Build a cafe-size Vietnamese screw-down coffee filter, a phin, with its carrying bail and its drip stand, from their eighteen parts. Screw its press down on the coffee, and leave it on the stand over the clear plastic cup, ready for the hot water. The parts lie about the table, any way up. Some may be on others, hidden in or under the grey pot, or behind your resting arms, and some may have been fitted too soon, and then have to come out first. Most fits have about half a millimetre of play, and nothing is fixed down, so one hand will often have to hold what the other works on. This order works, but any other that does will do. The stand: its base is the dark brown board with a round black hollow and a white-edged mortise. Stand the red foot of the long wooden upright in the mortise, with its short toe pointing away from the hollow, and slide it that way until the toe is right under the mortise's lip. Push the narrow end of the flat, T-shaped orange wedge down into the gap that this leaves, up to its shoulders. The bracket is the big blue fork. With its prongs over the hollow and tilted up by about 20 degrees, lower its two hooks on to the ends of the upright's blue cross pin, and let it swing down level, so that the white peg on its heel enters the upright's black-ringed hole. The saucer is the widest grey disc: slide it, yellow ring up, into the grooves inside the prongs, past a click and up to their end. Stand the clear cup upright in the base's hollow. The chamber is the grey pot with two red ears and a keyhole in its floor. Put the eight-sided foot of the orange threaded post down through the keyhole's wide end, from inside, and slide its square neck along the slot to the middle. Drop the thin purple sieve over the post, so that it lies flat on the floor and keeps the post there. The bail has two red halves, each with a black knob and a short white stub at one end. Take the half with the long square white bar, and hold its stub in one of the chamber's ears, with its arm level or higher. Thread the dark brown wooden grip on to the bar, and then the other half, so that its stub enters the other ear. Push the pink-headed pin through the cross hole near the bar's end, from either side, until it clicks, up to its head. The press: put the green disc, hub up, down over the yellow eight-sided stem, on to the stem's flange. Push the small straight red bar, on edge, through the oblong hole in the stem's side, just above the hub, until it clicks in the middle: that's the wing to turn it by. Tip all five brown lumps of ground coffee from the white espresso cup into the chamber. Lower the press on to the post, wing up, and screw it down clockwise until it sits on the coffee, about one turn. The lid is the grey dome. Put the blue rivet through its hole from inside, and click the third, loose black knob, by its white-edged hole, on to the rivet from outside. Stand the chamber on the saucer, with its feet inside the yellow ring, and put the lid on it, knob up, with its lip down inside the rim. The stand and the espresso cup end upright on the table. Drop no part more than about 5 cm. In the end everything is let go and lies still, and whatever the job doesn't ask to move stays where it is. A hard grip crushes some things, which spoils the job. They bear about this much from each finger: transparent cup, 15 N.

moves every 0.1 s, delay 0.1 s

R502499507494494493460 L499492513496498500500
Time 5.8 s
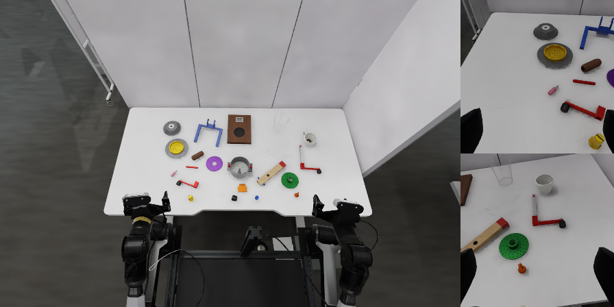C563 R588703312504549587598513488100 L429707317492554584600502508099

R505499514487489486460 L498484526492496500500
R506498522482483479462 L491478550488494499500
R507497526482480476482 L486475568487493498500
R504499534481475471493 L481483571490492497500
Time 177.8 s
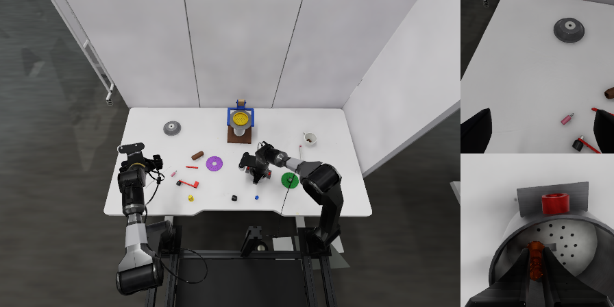C563 R532755354496600502536500593009 L420702349484574565597501522084

R500503499499489499491
R501503500499490499491
R501503500499493499491
R501503499499497499491
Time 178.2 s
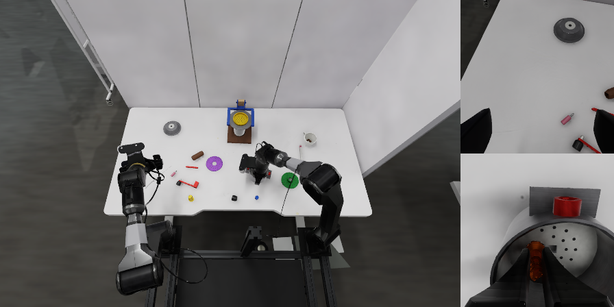C563 R532755354496600501525500597009 L420702349484574565597501522084

R501506499
R500509498
R500510498
R500509498
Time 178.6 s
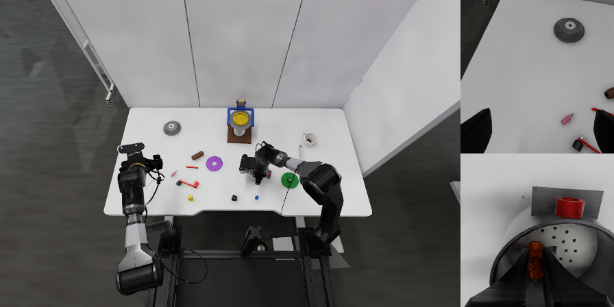C563 R532755354496600502524499597009 L420702349484574565597501522084

R500508499
R500505499
R500502499
hold
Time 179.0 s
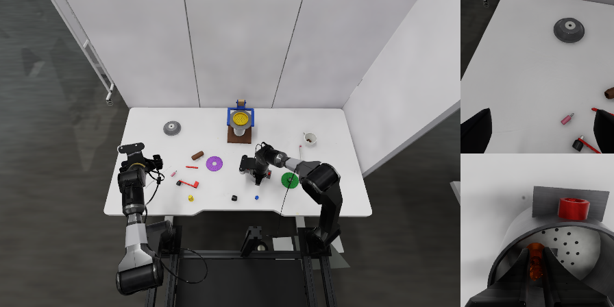C563 R532757354497600501524500597009 L420702349484574565597501522084

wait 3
R501501502499501498491
R500502504498502496491
R501501506498502497491
R503501508
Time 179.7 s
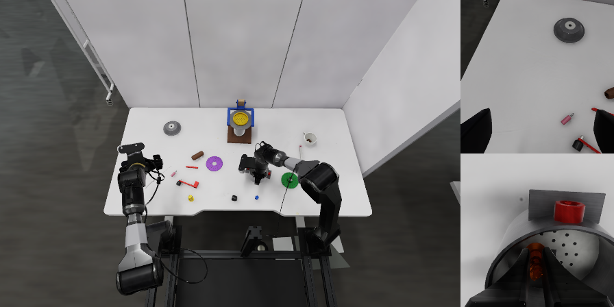C563 R532757355498600499526501596009 L420702349484574565597501522084

R504501508
R504501508
R505501509
R505501510
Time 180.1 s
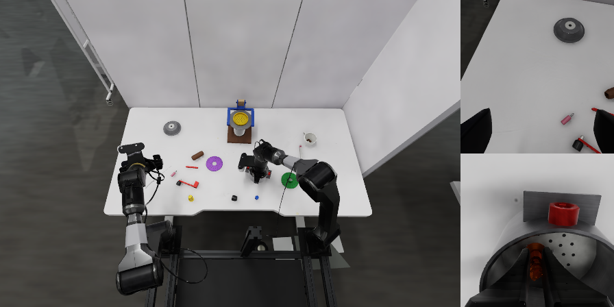C563 R532757356499600498527502596009 L420702349484574565597501522084

R505501510
R504501507
R503501505
R502501502
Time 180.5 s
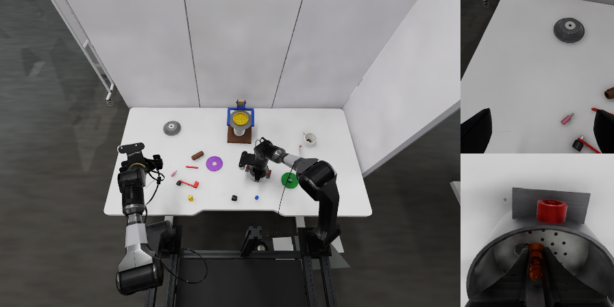C563 R533757358499600499527502596009 L420702349484574565597501522084

R501500500
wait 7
R502501503500501499491
R502502506500503500491
R501502506500504500491
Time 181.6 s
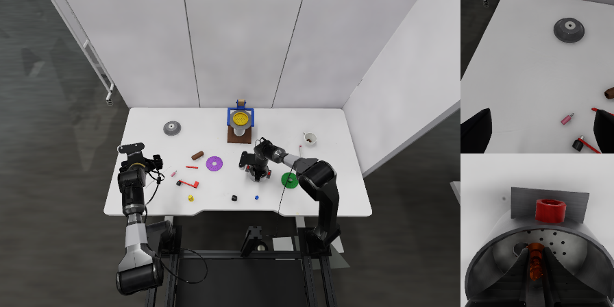C563 R533757358499600499527501596009 L420702349484574565597501522084

R501502505500503500491
R501502504
R500501501
R499500499
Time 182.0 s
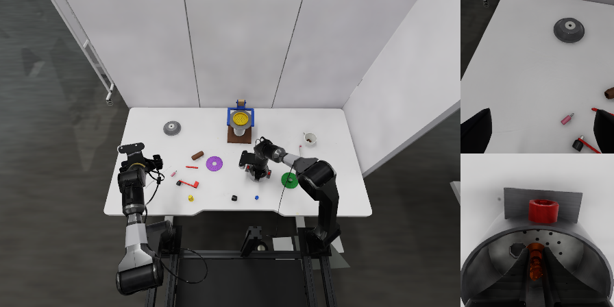C563 R533757359500600499528501596009 L420702349484574565597501522084

hold
hold
hold
hold
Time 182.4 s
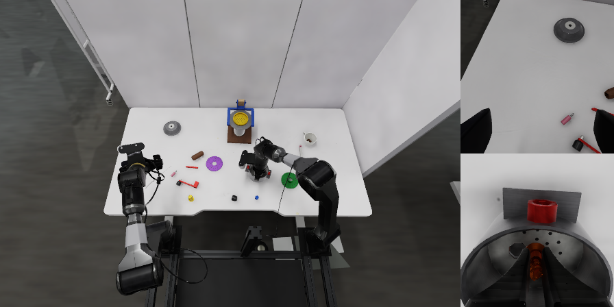C563 R533757359500600499529501596009 L420702349484574565597501522084

R499500500500501500514
R500500500500500500509
R500500501500500500506
hold
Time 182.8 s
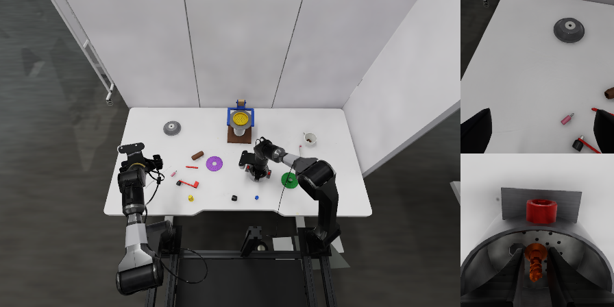C563 R533757359500600499529501596018 L420702349484574565597501522084

R499498501
R499498501
R499499501
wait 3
R499488499
R499476499
R496463500
R492454502501501501500
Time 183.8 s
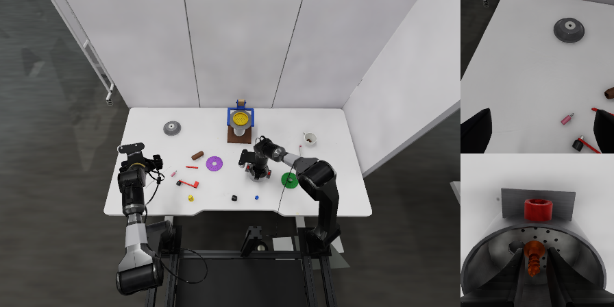C563 R533752360500600499530501596018 L420702349484574565597501522084

R471457510503505505500
R451464517505509508500
R435475521506512511500
R428488519505513512500
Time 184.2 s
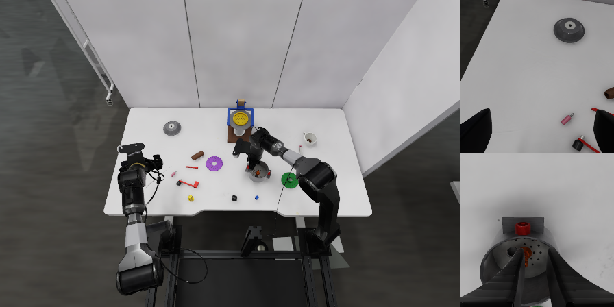C563 R520739367493599508536495593018 L420702349484574565597501522084

R425497514503513512500
R424501510502513513500
R428510505500512512500
R432519501498512511500
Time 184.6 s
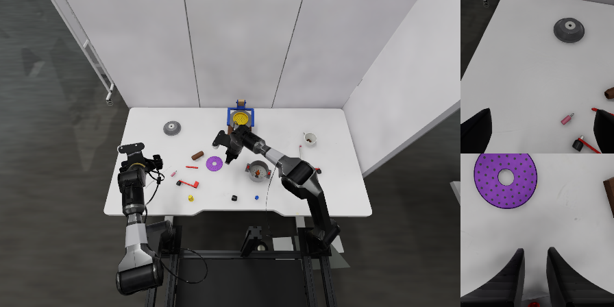C563 R496739374482597515549496587018 L420702349484574565597501522084

R450530498496509507500
R467537496495506503500
R482533497496503501500
R488526499
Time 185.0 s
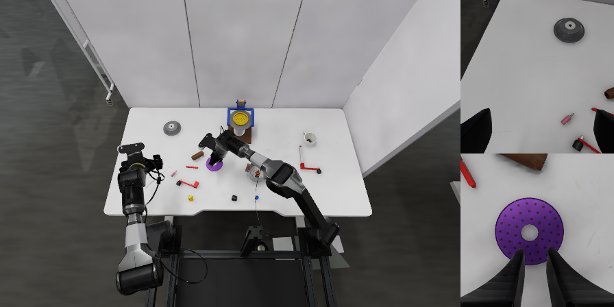C563 R483751374480597513555500583018 L420702349484574565597501522084

R491513500
R492504500
R493499499
R494498498
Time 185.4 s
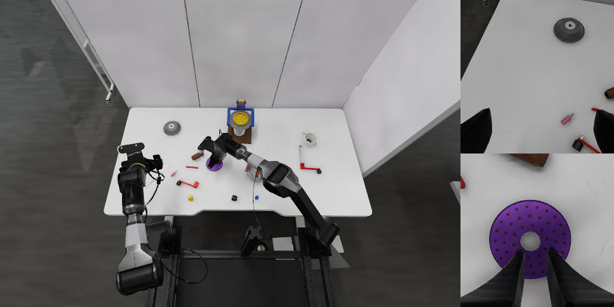C563 R483755374480597513556501583018 L420702349484574565597501522084

R494498498
R494498498
R496498498
R497499498
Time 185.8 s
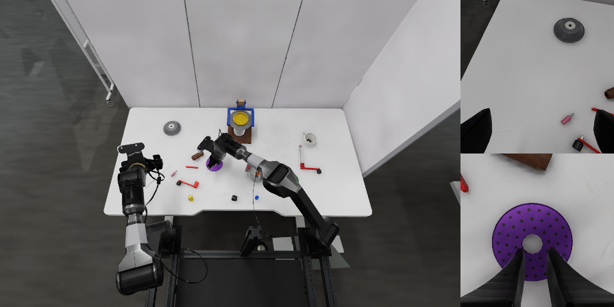C563 R482754374479597512556502583018 L420702349484574565597501522084

hold
hold
hold
hold
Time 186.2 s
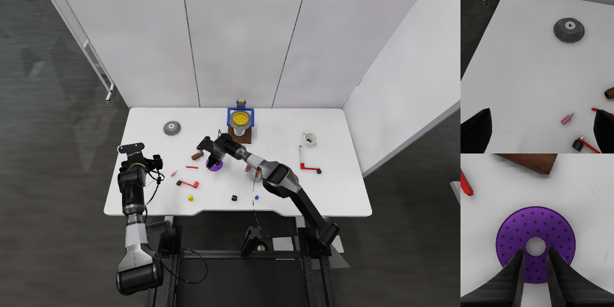C563 R481754374478597513556502583018 L420702349484574565597501522084

R500503500500500499540
R499506501500500499540
R499508501500500499540
R499510502500500499540
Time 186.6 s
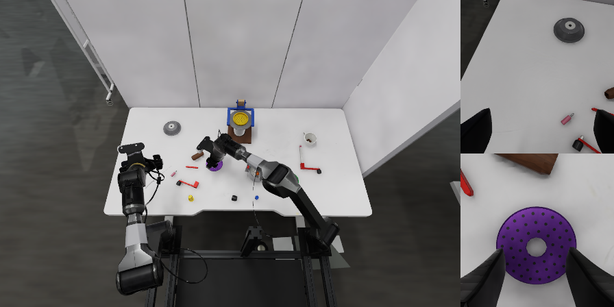C563 R481755373478597512556502583063 L420702349484574565597501522084

R499509503500500500536
R498509503501500500519
R498508503501500500505
R498509503
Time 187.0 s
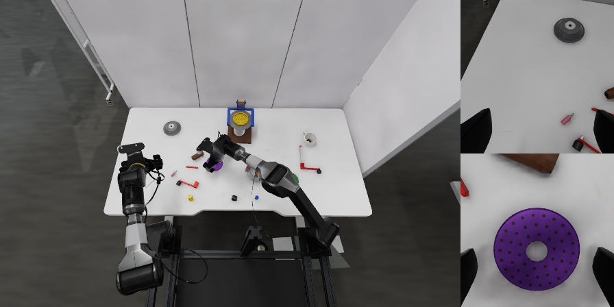C563 R480758374478597513556502583098 L420702349484574565597501522084

R498509502
R498509503
R498507503
R498506503
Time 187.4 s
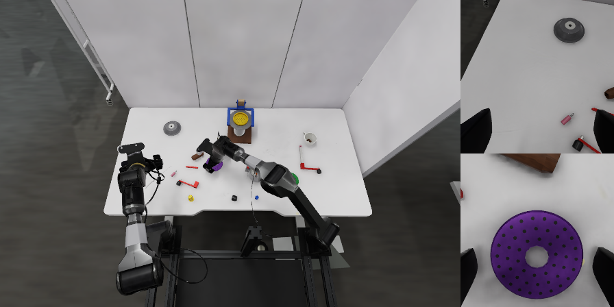C563 R480760374479597512556502583098 L420702349484574565597501522084

R498505503
R498505503
R499504502
R499502502
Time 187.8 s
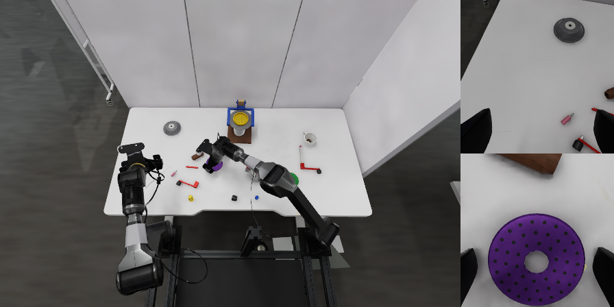C563 R480762374479597512556502583098 L420702349484574565597501522084

R499501502
R500502501
hold
hold
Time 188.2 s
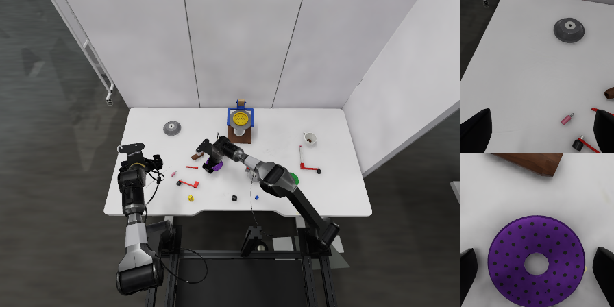C563 R479762374478597512556502583098 L420702349484574565597501522084

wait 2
R500500501500500500460
R500500500500500500460
R501500500500500500460
R501501500500500499460
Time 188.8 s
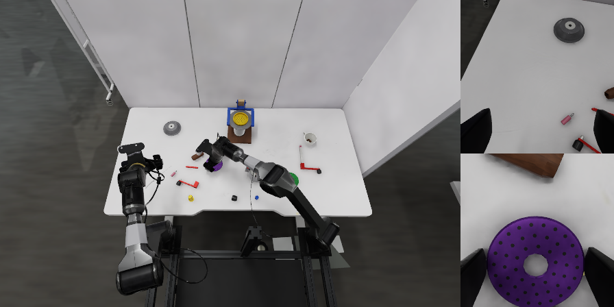C563 R479762375478597513556502583082 L420702349484574565597501522084

R501501500500500500460
R501500500500500500460
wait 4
R501487500
R501474499
R514455501501493499490
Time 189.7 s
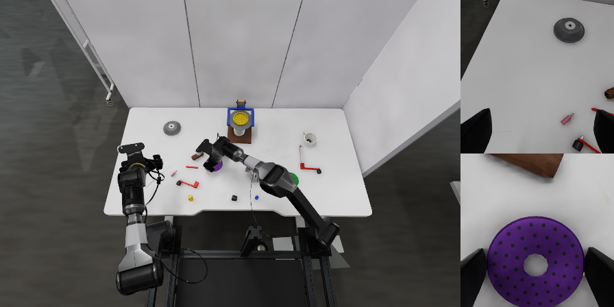C563 R479761374479597512556502583082 L420702349484574565597501522084

R526439504502486499490
R542431503504476500490
R556435502505470500490
R567450493504464499490
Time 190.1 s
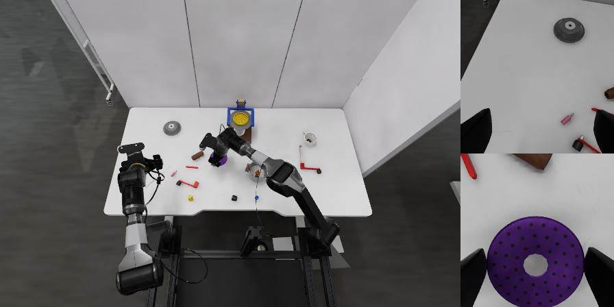C563 R490742375477597511538498593082 L420702349484574565597501522084

R570462487503461498490
R570480479501459498490
R569493474500459498490
R563506469497462500490
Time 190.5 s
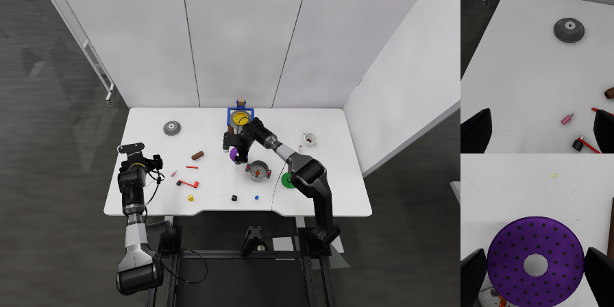C563 R515734369478598501495498600082 L420702349484574565597501522084

R556513468496465501490
R540517474497473502490
R527518480498480503490
R512517490499489503490
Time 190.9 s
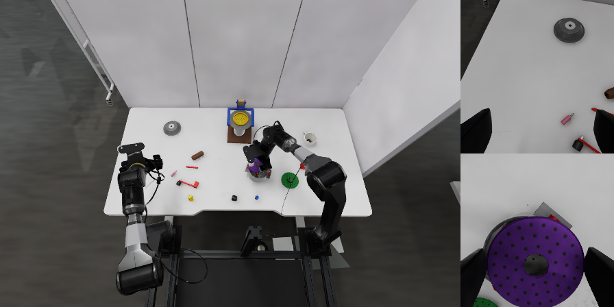C563 R531741359480597488462503593082 L420702349484574565597501522084

R503515496500495503490
R499508500500499503490
R498503500
hold
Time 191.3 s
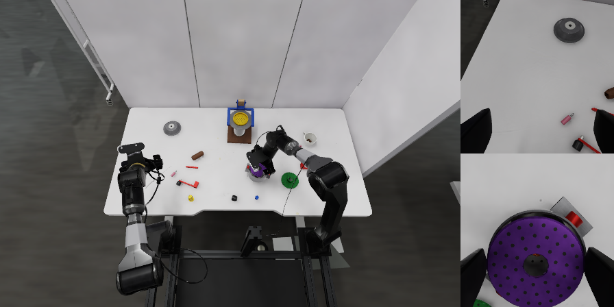C563 R532744359478597489458501591082 L420702349484574565597501522084

hold
hold
R499503498
R500506498
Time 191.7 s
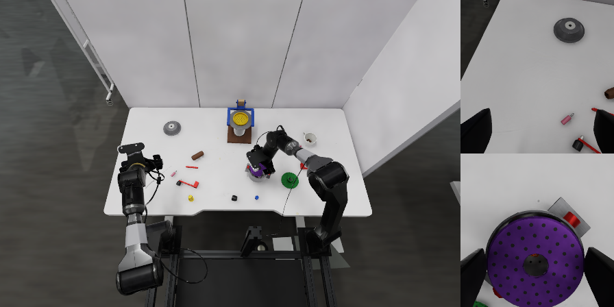C563 R532744358478597489459501591082 L420702349484574565597501522084

R500507499
R500506499
R500503500
hold
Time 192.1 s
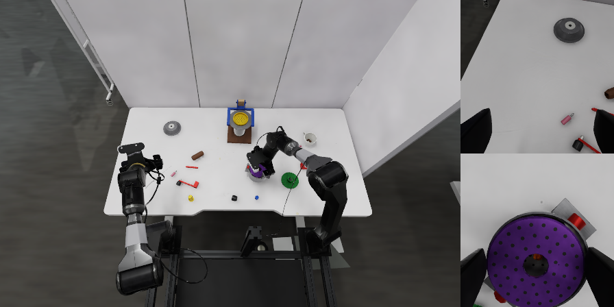C563 R532746358478597488459502591082 L420702349484574565597501522084

hold
hold
R499500501501500500490
R498500501502500500490
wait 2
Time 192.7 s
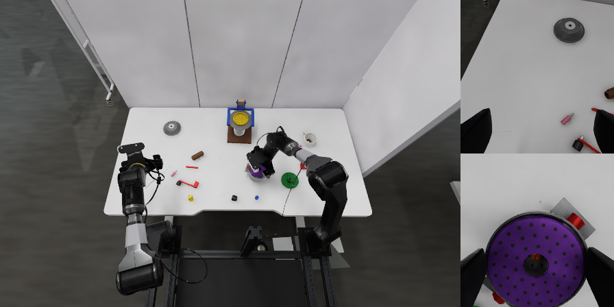C563 R532746358477597489459501591082 L420702349484574565597501522084

hold
hold
R500499500501499500514
R500499500501499500511
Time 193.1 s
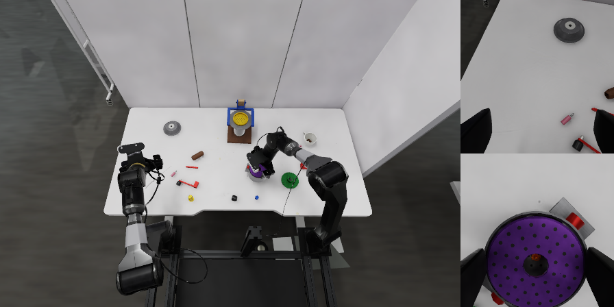C563 R532747358477597489459501591083 L420702349484574565597501522084

R500499500501499500509
hold
hold
hold
